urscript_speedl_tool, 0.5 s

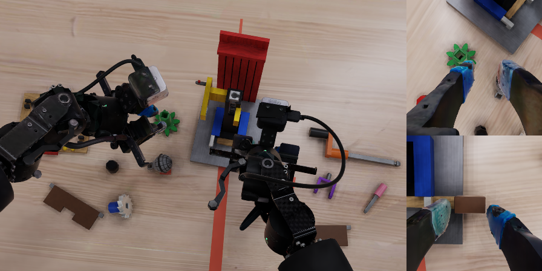R 104 876 283, 11 86 49, 98 -1 -20, 33. L -73 800 307, 58 77 27, 46 -3 -89, 21. Camera 909, 0 94 33, 100 0 0

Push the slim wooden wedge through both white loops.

speedl(in_tool([0.000, 0.000, 0.000, 0.00, 0.00, 0.00]), a=5) # right
rq_move(163) # right
speedl(in_tool([-0.039, -0.036, 0.033, 0.08, -0.26, -0.06]), a=5) # left
rq_move(195) # left
